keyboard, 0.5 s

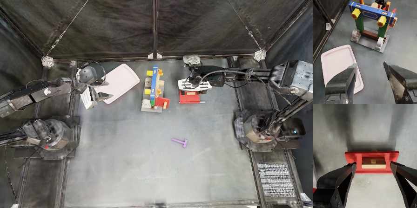R 183 829 372, 0 100 6, 100 0 3, 61. L -187 666 313, 71 64 28, 37 1 -93, 50. Camera 869, 1 94 35, 100 -1 0

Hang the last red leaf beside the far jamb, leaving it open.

R> w1 j1 x42
